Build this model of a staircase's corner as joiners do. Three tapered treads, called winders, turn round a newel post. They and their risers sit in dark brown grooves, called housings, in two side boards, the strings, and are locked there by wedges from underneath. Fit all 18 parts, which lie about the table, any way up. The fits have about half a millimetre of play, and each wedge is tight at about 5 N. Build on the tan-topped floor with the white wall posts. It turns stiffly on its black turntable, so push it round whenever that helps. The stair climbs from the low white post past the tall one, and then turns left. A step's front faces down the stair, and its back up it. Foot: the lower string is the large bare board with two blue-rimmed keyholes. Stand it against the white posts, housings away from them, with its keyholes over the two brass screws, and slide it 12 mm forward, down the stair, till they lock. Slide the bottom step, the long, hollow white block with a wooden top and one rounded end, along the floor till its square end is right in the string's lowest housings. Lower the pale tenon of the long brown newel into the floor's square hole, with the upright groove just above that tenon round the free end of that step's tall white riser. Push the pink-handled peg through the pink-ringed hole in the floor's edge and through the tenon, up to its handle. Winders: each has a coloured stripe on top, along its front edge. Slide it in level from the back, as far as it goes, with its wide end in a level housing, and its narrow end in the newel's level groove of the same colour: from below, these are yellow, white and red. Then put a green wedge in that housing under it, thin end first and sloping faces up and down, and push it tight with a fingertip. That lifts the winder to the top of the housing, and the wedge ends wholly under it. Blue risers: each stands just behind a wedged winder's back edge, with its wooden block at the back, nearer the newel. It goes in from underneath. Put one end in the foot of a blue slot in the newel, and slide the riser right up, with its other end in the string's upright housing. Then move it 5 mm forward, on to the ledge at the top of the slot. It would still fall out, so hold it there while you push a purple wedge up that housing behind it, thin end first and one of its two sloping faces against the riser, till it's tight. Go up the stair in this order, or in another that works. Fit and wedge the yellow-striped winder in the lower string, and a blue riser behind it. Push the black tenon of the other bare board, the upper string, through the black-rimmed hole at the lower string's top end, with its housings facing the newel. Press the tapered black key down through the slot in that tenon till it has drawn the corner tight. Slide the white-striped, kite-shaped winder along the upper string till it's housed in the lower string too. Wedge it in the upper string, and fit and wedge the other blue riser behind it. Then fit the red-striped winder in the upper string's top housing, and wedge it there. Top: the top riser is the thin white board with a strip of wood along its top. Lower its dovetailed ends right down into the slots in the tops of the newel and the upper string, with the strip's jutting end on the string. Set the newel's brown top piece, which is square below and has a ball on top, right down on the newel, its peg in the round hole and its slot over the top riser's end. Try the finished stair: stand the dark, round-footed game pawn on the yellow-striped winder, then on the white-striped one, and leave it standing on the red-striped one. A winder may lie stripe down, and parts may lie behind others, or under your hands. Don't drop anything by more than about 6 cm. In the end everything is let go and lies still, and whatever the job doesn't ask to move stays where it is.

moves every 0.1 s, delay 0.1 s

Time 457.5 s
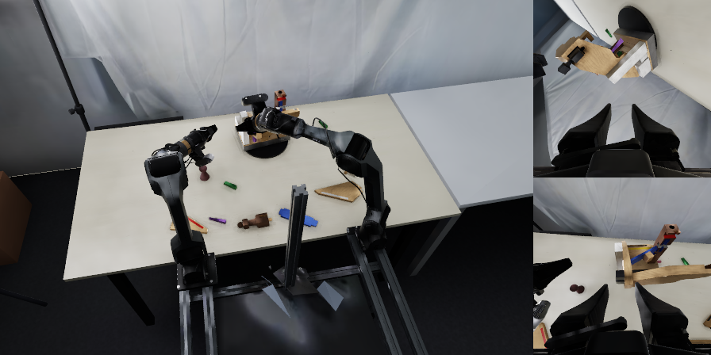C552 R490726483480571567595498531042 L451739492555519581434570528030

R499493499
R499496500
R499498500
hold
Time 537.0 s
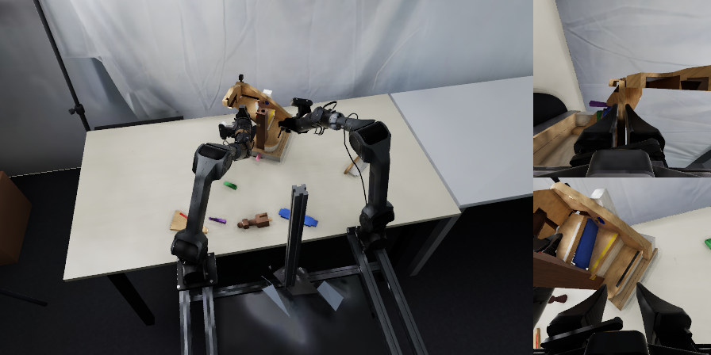C552 R520755510454571553589535531046 L476747528500501600498400501010

L504500503
L505500504
L505500504
L504500503
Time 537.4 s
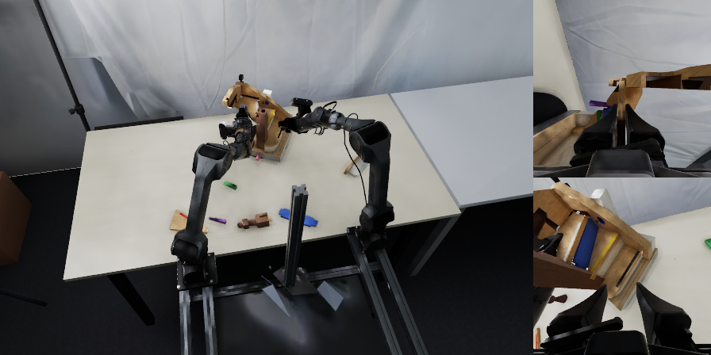C552 R520755510454571553589535531046 L477747529500501600498400501010

L503500503
L503501503
L503501503
L503501502
L503500502
L503500502
L503501502
L503500502
L503500502499501502491
L503500502
L503499502500501503491
L503500503
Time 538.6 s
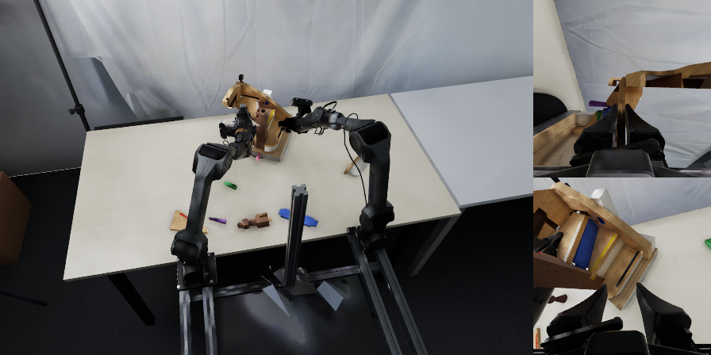C552 R520755510454571553589535531046 L477747529500501600499400501010

L504500504
L504500504
L504500505
L503500505
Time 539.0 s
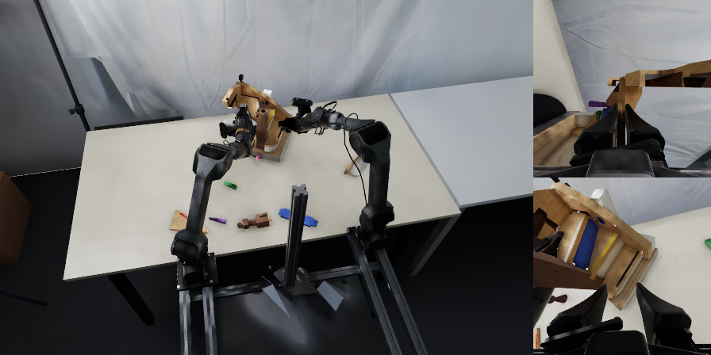C552 R520755510454571553589535531046 L477747529500501600500400501010

L504500505
L504500505
L503500505
L504500505
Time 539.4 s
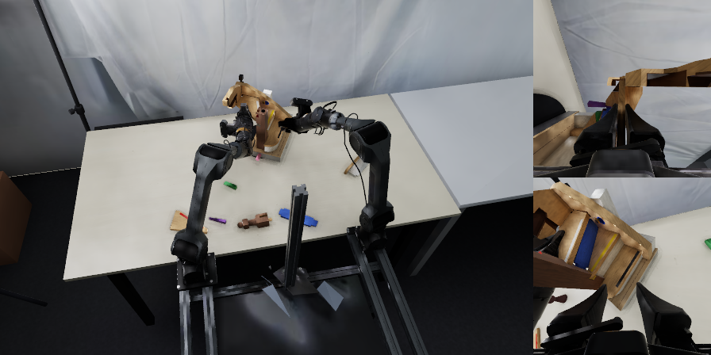C552 R520755510454571553589535531046 L478747530500501600500400501010

L503501505
L503500504
L503500503
L502501502
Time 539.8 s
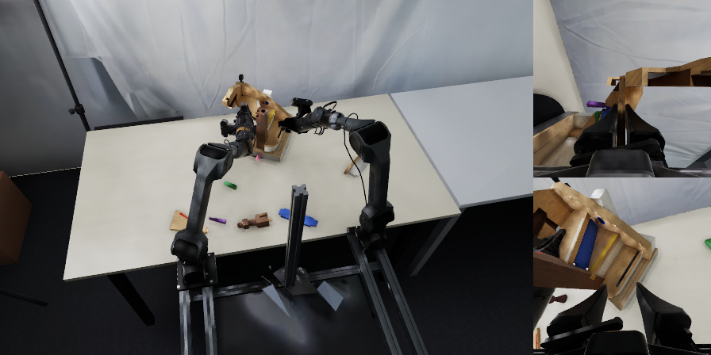C552 R520755510454571553589535531046 L478747531500500600500400500010

L502501502
L502501502
L502501502
L502501502
L502501502
L502500502
L502501501
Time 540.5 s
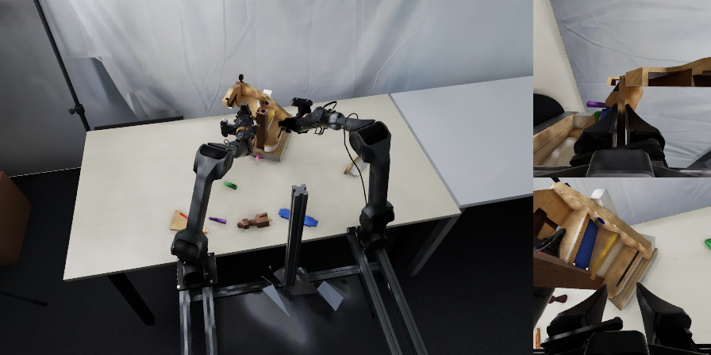C552 R520755510454571553589535531046 L478747531500501600500400501010

L502501501
L502500501
L502500501
L502501501
L502501501
L502501501
L502501501
L502500501
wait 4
L500500500500500500491
hold
hold
hold
L500501500500500499491
L498502499500499497491
L498502499500499497491
L498502499500499497491
L498502500500499497491
L498502501500499497491
L498502502500499497491
L499502502500499497491
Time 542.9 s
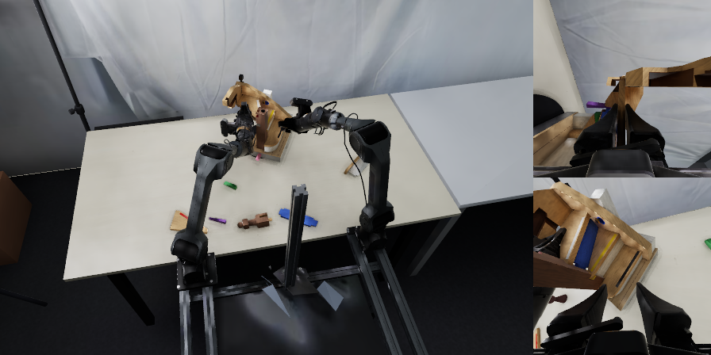C552 R520755510454571553589535531046 L478747532500501600499400501010

L499502501500500497491
L499502501500500497491
L499502501499499497491
L500502501499500497491
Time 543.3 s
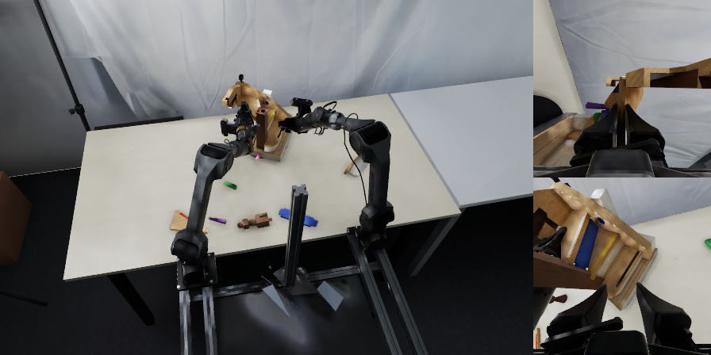C552 R520755510454571553589535531046 L478747533500500600499400500010

L500502501
L499502500
L499502500
L500502499
L500502499
L500502499
L499502500
L499502500
L500502500
L501502500
L501502501
L500502501
L500500500500500500491
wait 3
L500502500
L499503499499500498491
L499504499
L499505498
L500505498499499498528
L500505498499500498528
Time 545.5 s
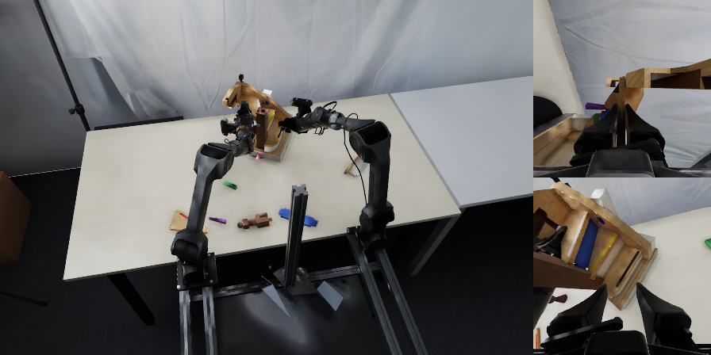C552 R520755510454571553589535531046 L478747533500501600500400501017

L499505499499499498520
L498505499499499497500
L498505499499499497500
L498506498498499497500
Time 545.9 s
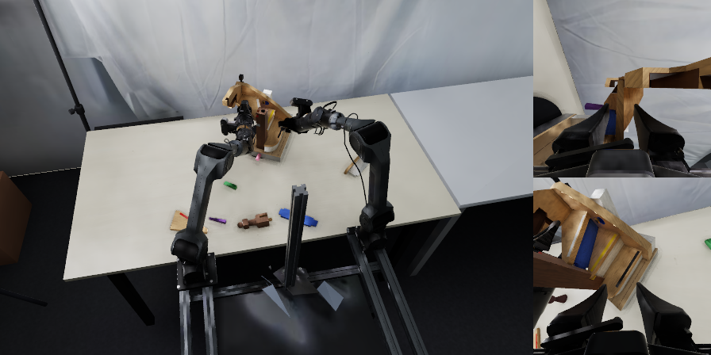C552 R520755510454571553589535531046 L478747533500500600500400500037

L498506498498499497500
L499506498498500497500
L499506498
L499506490499500497500
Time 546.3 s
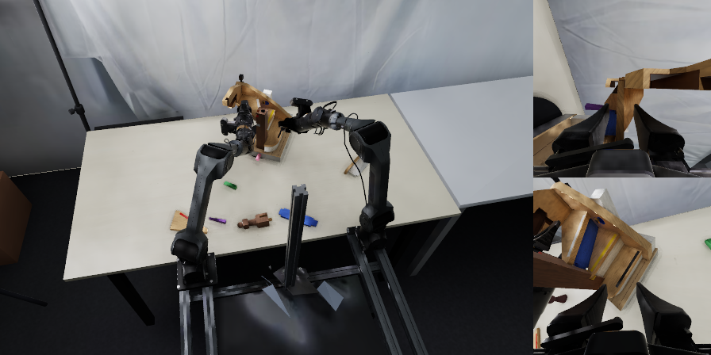C552 R520755510454571553589535531046 L478747533499501600500400501037

L499506484499499497500
L498506480499499497500
L500502485500500497500
L499500486500499496500
